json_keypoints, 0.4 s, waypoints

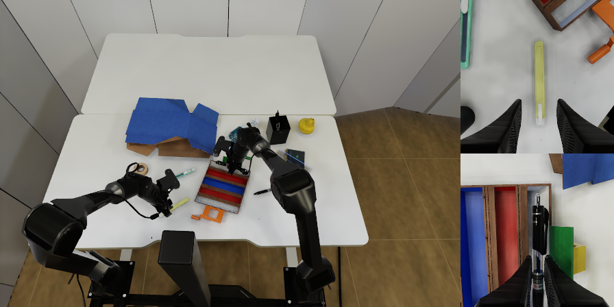R 412 -56 51, 5 24 -97, 96 -28 -2, 10. L 237 163 68, 15 -20 -97, -80 -60 0, 35. Camera -144 -48 997, 54 0 -84, 4 -100 3
{"right": {"points": [406.2, -85.4, 167.5, 397.8, -51.9, 51.6, 426.6, -60.3, 51.0]}, "left": {"points": [219.1, 187.3, 184.5, 215.3, 146.8, 68.3, 259.3, 179.9, 68.4]}}

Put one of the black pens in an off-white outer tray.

{"right": {"points": [407.8, -80.1, 151.5, 404.9, -48.0, 35.5, 424.1, -53.4, 35.2]}, "left": {"points": [224.0, 176.8, 151.2, 220.4, 136.3, 35.0, 264.2, 169.7, 35.1]}}
